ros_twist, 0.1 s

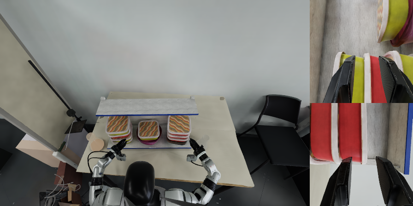R 311 -269 204, 87 50 2, -5 4 100, 29. L 318 155 172, 80 -60 -4, -4 1 -100, 28. Camera -78 -62 1016, 65 3 -76, 2 -100 -1

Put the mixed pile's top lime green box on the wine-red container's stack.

right_twist: {linear: {x: 0.000, y: 0.000, z: 0.000}, angular: {x: 0.00, y: 0.00, z: 0.00}}
right_gripper: {position: 0.029}
left_twist: {linear: {x: -0.011, y: 0.125, z: 0.045}, angular: {x: -0.01, y: -0.05, z: 0.29}}
left_gripper: {position: 0.029}
